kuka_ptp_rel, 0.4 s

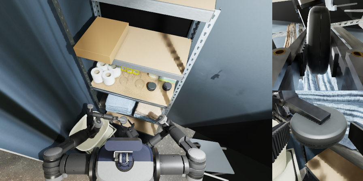R joints -42 103 -45 -78 -33 84 125, 433 42 -274, 83 53 -18, 53 -85 -4, 72. L joints -130 -110 34 -42 -20 107 -140, 450 56 -275, -13 -98 -18, 16 15 -98, 20. Camera -103 -34 1136, 54 -2 -84, 0 -100 3

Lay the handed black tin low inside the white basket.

R: PTP_REL {A1 9.12, A2 -6.88, A3 8.43, A4 -19.24, A5 12.67, A6 0.09, A7 -14.30}
R: GRIP(74.8)
L: PTP_REL {A1 -3.09, A2 2.64, A3 5.61, A4 -1.38, A5 4.89, A6 2.56, A7 0.77}
L: GRIP(13.0)
